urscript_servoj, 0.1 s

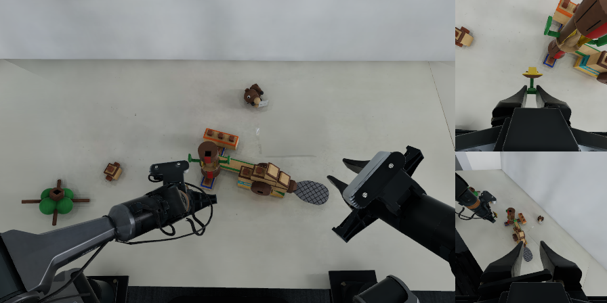R joints 28 44 -62 5 62 -25, 186 -180 365, 66 41 -63, 68 -68 27, 29. L joints -53 87 -44 20 42 -73, 211 112 98, 29 1 -96, 12 -99 3, 15. Camera 2 2 849, 42 1 -91, 1 -100 0
servoj([0.4869, 0.7702, -1.0876, 0.0822, 1.0772, -0.4336]) # right
rq_move(181) # right
servoj([-0.9242, 1.5209, -0.7655, 0.3566, 0.7294, -1.2722]) # left
rq_move(216) # left

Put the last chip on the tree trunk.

rq_move(180) # right
servoj([-0.9865, 1.5971, -0.9421, 0.3611, 0.7920, -1.1227]) # left
rq_move(255) # left
